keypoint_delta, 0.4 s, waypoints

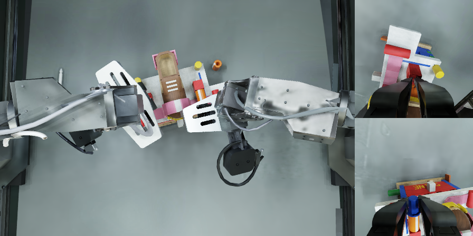R 57 591 47, -23 97 -6, -95 -23 -21, 12. L -67 567 80, 9 98 17, -52 -10 85, 0. Camera 714, -1 100 7, 100 1 0

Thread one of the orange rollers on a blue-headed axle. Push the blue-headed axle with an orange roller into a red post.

R499501501491498499515504504 L496525500480503491480503491
